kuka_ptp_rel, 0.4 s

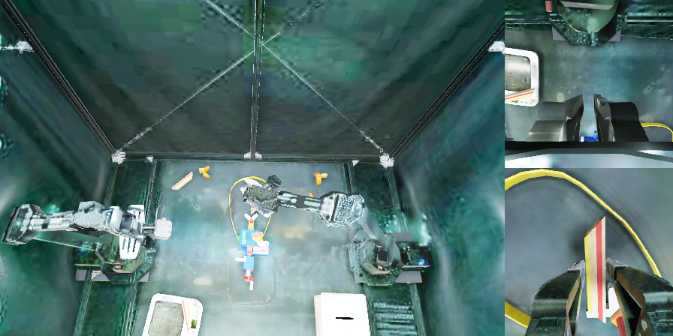R joints -21 35 -12 -13 73 123, 204 -30 40, 18 -18 -97, -74 -67 -1, 17. L joints -2 -44 26 1 102 -3, 2 336 276, 1 -8 -100, 100 1 1, 10. Camera -226 20 1231, 44 -2 -90, 1 -100 2

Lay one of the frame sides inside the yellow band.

R: PTP_REL {A1 0.03, A2 0.77, A3 0.46, A4 -0.23, A5 -1.12, A6 0.60}
R: GRIP(0.0)
